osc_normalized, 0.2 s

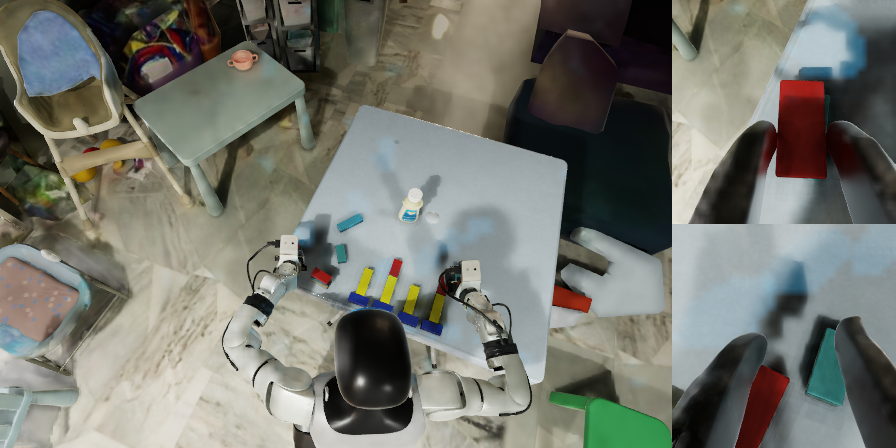R 315 -289 56, 81 2 -59, 2 -100 0, 47. L 400 167 34, 72 -3 -70, -7 -100 -2, 26. Camera -37 54 1019, 47 -1 -88, -3 -100 0

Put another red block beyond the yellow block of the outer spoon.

[0.000, 0.000, 0.000, 0.000, 0.000, 0.000, -0.21, -0.006, -0.035, 0.066, 0.000, 0.001, -0.008, 1.00]
